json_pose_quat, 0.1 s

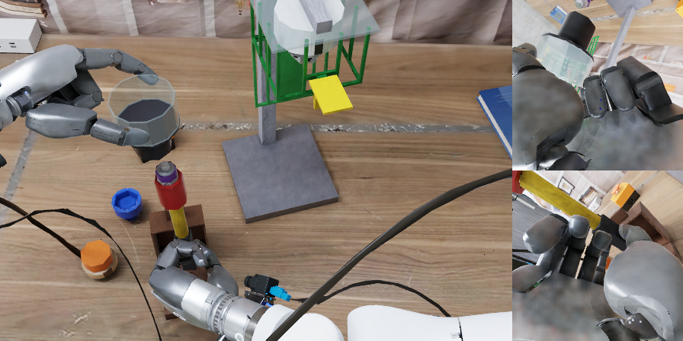R 430 139 128, 97 16 -17, 15 -99 -8, 17, tips -44 -147 236, -46 -177 238, -11 -127 172, 11 -127 167, 23 -134 139. L 434 162 404, 4 -71 -71, 100 6 0, 69, tips -82 127 220, -84 213 220, -32 148 127, -13 150 125, 2 166 111. Camera -5 -6 892, 60 6 -80, 7 -100 -2
{"right": {"position": [0.430, 0.139, 0.128], "rotation": [0.079, -0.764, -0.033, -0.639], "gripper": 0.017, "thumb": [-0.044, -0.147, 0.236], "index": [-0.046, -0.177, 0.238], "middle": [-0.011, -0.127, 0.172], "ring": [0.011, -0.127, 0.167], "little": [0.023, -0.134, 0.139]}, "left": {"position": [0.434, 0.162, 0.404], "rotation": [0.278, 0.633, 0.673, -0.263], "gripper": 0.069, "thumb": [-0.082, 0.127, 0.220], "index": [-0.084, 0.213, 0.220], "middle": [-0.032, 0.148, 0.127], "ring": [-0.013, 0.150, 0.125], "little": [0.002, 0.166, 0.111]}}

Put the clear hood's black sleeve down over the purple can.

{"right": {"rotation": [0.078, -0.764, -0.034, -0.639], "gripper": 0.000, "index": [-0.046, -0.176, 0.238]}, "left": {"position": [0.428, 0.153, 0.404], "rotation": [0.275, 0.638, 0.668, -0.266], "gripper": 0.050, "thumb": [-0.082, 0.126, 0.220], "middle": [-0.032, 0.148, 0.128]}}
